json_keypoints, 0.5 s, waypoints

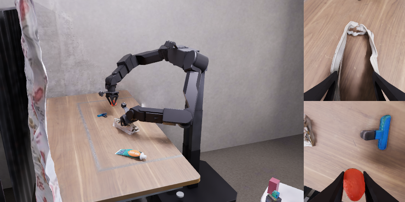R 570 -198 97, 0 15 -99, 38 -92 -14, 32. L 542 60 47, 23 -66 -72, -92 -39 7, 60. Base. Camera 949 1653 799, -33 -88 -34, -94 35 0
{"right": {"points": [570.1, -215.7, 215.8, 560.3, -173.8, 100.8, 579.9, -221.8, 93.6]}, "left": {"points": [515.0, 138.6, 132.7, 505.3, 44.0, 49.3, 578.7, 75.2, 43.7]}, "base": [0.0, 0.0, 0.000]}

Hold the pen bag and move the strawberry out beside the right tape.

{"right": {"points": [560.8, -402.4, 191.5, 558.1, -364.0, 75.3, 575.9, -408.0, 70.2]}, "left": {"points": [514.7, 138.4, 132.7, 504.7, 43.7, 49.3, 578.8, 75.2, 43.7]}, "base": [0.0, 0.0, 0.001]}
